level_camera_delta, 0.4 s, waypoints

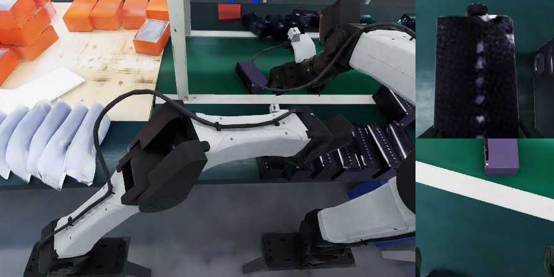R 228 391 461, -19 81 55, 95 0 32, 98. L 186 498 320, -2 82 57, 100 0 3, 42. Camera 563, 3 82 57, 100 -3 0

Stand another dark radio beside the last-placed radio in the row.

R500500499500500500501 L507504501500500500458
